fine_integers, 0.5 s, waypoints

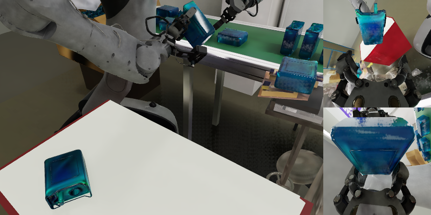R 235 -127 232, 31 92 25, -54 39 -75, 102. L 334 -31 207, -50 -82 -27, -46 52 -72, 120. Camera 437 -924 501, -29 74 -61, 94 33 -5
23503,-12650,23202,-11562,6376,3099,10179,33448,-3058,20684,1821,-20421,12554,11987

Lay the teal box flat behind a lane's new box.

24209,-10562,23254,-10978,6195,3101,6146,32979,-4513,20592,2043,-20012,12860,12060
